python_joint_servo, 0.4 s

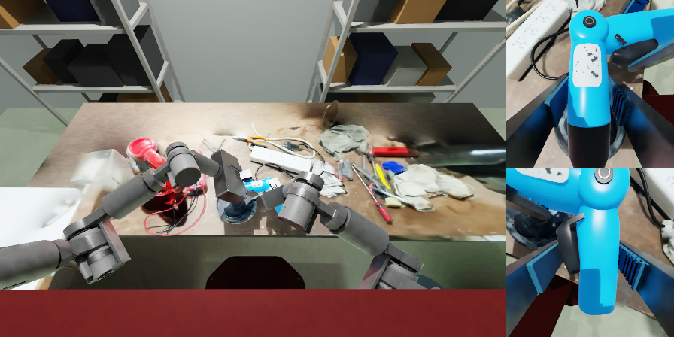R joints 127 -106 32 83 13 -99 -141, 342 -62 105, 30 14 -94, 42 -91 0, 57. L joints -114 -93 146 -89 -30 72 19, 384 10 106, 12 -56 -82, -98 -22 0, 42. Torso joints 250. Base. Head 0 57. Camera 61 0 728, 54 1 -84, 0 -100 -1
right.servo_j([2.222, -1.850, 0.558, 1.446, 0.220, -1.727, -2.468])
right.gripper.move(0.057)
left.servo_j([-1.990, -1.627, 2.544, -1.550, -0.521, 1.251, 0.336])
left.gripper.move(0.042)
torso.move(0.250)
base.move(0.000, 0.000, 0.000)
head.move(0.000, 1.000)

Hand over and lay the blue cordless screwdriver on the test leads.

right.servo_j([2.222, -1.850, 0.558, 1.447, 0.220, -1.726, -2.468])
right.gripper.move(0.071)
left.servo_j([-1.987, -1.626, 2.547, -1.546, -0.517, 1.254, 0.342])
left.gripper.move(0.000)
